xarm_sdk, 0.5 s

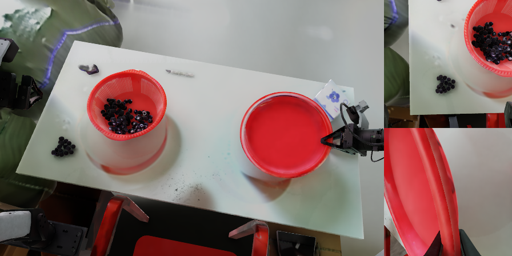R 388 -338 94, 15 68 -72, 12 -73 -67, 12. L 268 432 304, 45 -2 -89, 1 -100 2, 98. Camera -5 2 857, 42 6 -90, 18 -98 2
right.set_servo_cartesian([387.8, -338.0, 94.4, -136.9, -11.0, -0.8])
right.set_gripper_position(106)
left.set_servo_cartesian([268.4, 432.5, 304.2, 178.4, -26.6, 1.3])
left.set_gripper_position(850)

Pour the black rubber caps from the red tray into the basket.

right.set_servo_cartesian([351.3, -339.1, 44.8, -130.3, -2.5, -2.1])
right.set_gripper_position(0)
left.set_servo_cartesian([268.5, 432.5, 304.4, 178.5, -26.6, 1.3])
